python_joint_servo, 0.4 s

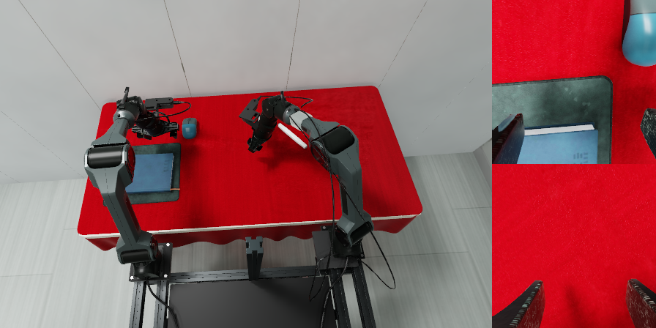R joints 29 121 -89 12 54 -34, 375 -69 77, 8 24 -97, 81 -58 -8, 64. L joints 1 116 -85 -10 55 11, 436 279 89, 19 -7 -98, -8 -100 5, 92. Camera -185 8 992, 46 -3 -89, -10 -100 -2
right.servo_j([0.498, 2.106, -1.552, 0.205, 0.941, -0.595])
right.gripper.move(0.064)
left.servo_j([0.015, 2.029, -1.481, -0.177, 0.968, 0.189])
left.gripper.move(0.092)

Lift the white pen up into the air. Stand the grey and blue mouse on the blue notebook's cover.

right.servo_j([0.397, 2.101, -1.540, 0.135, 1.011, -0.556])
right.gripper.move(0.057)
left.servo_j([-0.067, 2.105, -1.610, -0.135, 1.006, 0.074])
left.gripper.move(0.091)
